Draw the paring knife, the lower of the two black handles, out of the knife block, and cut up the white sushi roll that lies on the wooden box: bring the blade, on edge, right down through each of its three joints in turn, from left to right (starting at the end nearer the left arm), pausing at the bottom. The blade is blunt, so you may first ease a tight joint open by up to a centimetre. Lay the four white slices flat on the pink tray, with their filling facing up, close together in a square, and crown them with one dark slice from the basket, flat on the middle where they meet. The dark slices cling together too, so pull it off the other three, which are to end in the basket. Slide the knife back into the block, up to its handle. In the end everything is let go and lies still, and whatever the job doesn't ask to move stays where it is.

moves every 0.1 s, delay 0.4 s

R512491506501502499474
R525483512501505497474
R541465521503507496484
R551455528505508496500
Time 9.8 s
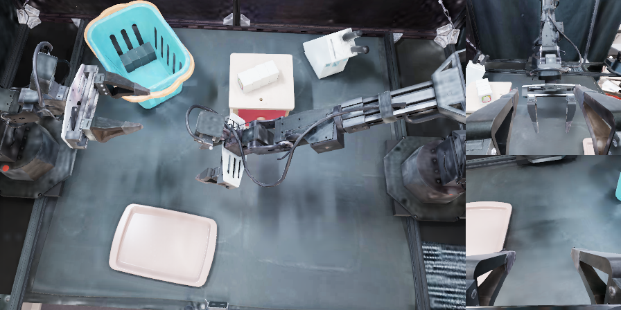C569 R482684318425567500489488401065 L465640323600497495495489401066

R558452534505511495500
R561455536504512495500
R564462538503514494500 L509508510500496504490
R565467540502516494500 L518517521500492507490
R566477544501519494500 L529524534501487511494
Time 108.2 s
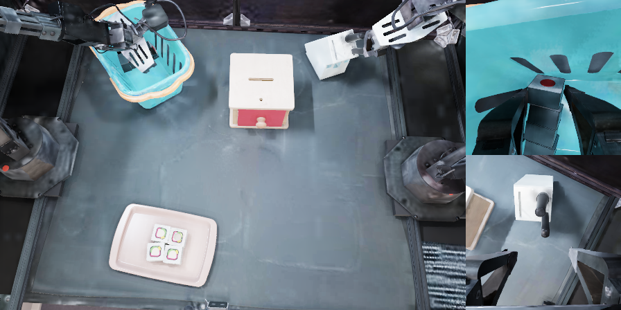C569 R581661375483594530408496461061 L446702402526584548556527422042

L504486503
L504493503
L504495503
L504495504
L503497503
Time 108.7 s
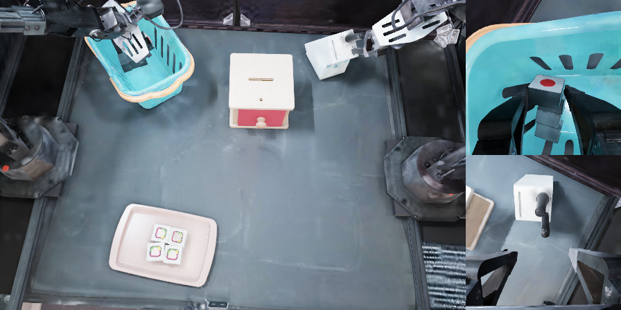C569 R581661375483594530408496461061 L445692401525584548557527422042

L502497502
hold
hold
hold
L501487497497503497490
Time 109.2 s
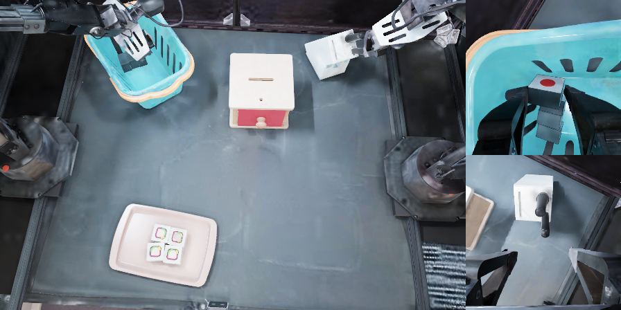C569 R581661375483594530408496461061 L446691402526584548557527422042

L501474495494507494490
L501458493490509490490
L501450490486510488490
L504447481486509485490
L507449472488509483490
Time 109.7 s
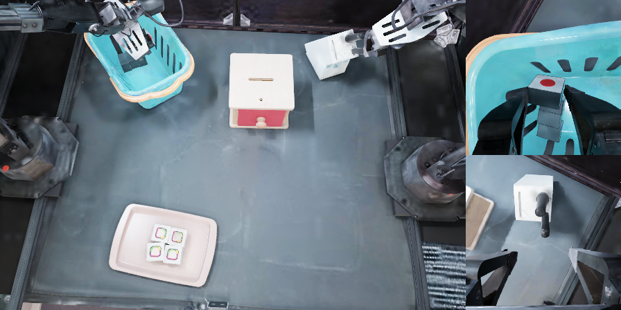C569 R581661375483594530408496461061 L446687401530584544551525418041

L513467452497506479490
L516484435505502476490
L518499423508501475490
L520507418508504475490
L518512418505507475490
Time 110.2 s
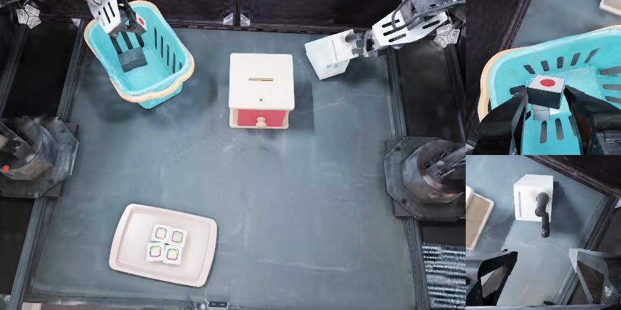C569 R581661375483594530408496461061 L447665392552581527541503409041

L516513419503510476490
L514513420499514479490
L514514420498516483490
L514514420496518488490
L513516421496518492490
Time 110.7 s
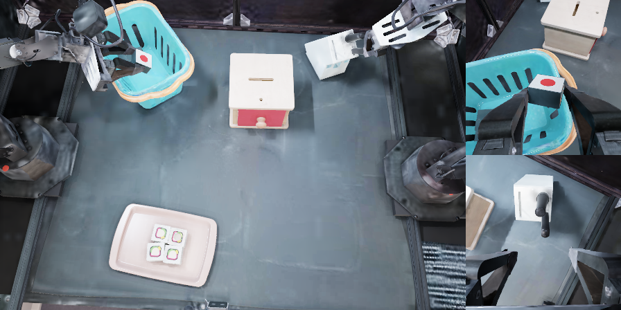C569 R581661375483594530408496461061 L454663357582549529534498406041

L512518422497516496490
L512518423500514498490
L512517422505511498490
L513513422507509496490
L514512422509504492490
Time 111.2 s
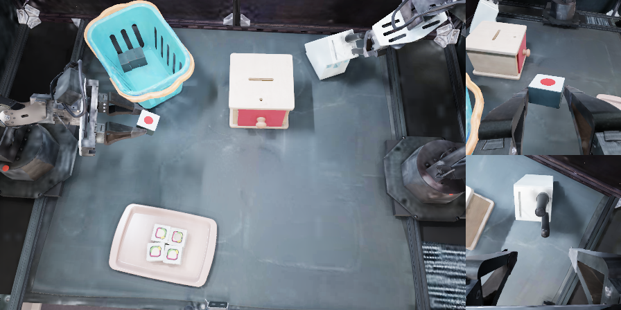C569 R581661375483594530408496461061 L461663321596528502506485401041

L514513423509499489490
L511525438509497489490
L507536452507497491490
L504543477505498495490
L500543490504500498490
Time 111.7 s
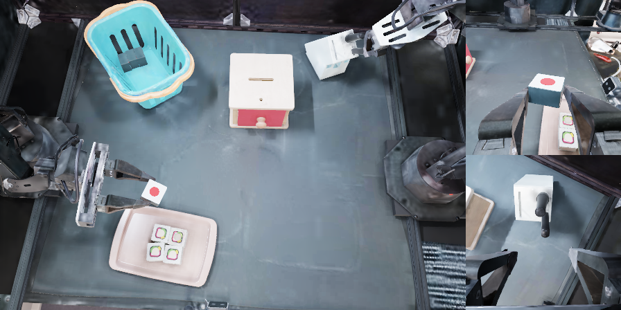C569 R581661375483594530408496461061 L466668287598519494495492400041

L498529498503501499490
L497516499503501500490
L497507499
L497506500
L497506500
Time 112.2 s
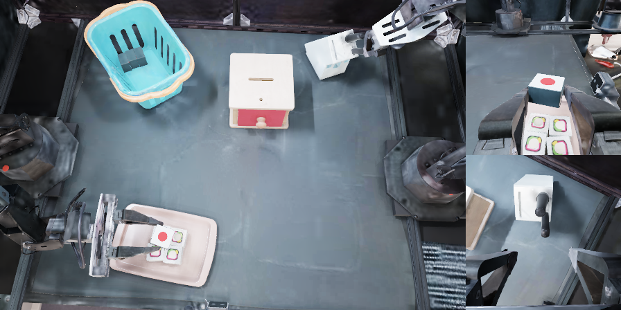C569 R581661375483594530408496461061 L468682275599511498498496400041

L497506500
L497504500
L498502501
L498502501
L499502502
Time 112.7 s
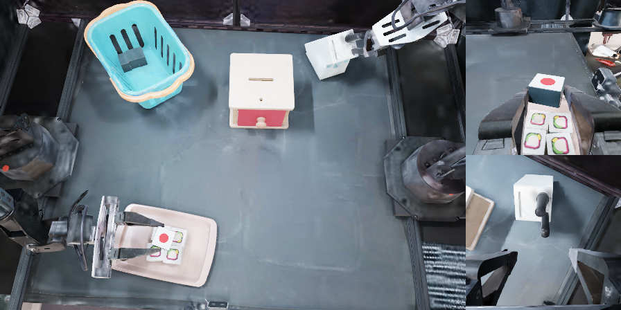C569 R581661375483594530408496461061 L467683275599511498498497400041

hold
hold
hold
hold
L499510500
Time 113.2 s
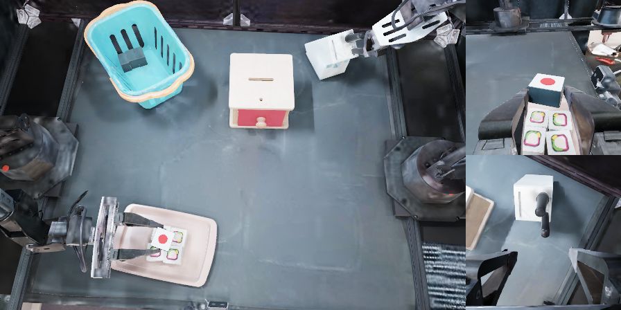C569 R581661375483594530408496461061 L467683274599511497497498400041

L498520500500499500490
L497525500
L497522500500498500490
L499517499
L500513498
L500510498
L500508499499498499490
